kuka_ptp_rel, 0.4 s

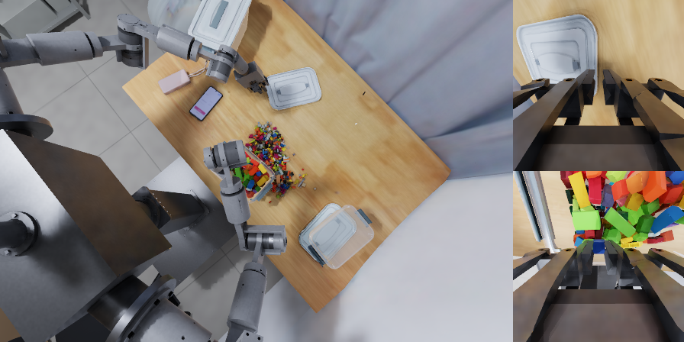R joints 137 -105 -118 -85 21 123 55, 250 -49 137, 0 1 -100, 11 -99 -1, 16. L joints 32 83 -24 -54 -44 60 53, 626 145 62, 33 -17 -93, -83 41 -37, 12. Camera 263 -215 1100, 9 9 -99, 75 -66 1

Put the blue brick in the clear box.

R: PTP_REL {A1 0.24, A2 0.91, A3 -1.72, A4 0.57, A5 1.88, A6 -1.38, A7 1.52}
R: GRIP(0.1)
L: PTP_REL {A1 -0.43, A2 0.91, A3 0.50, A4 2.36, A5 -0.73, A6 -1.10, A7 2.22}
L: GRIP(12.3)
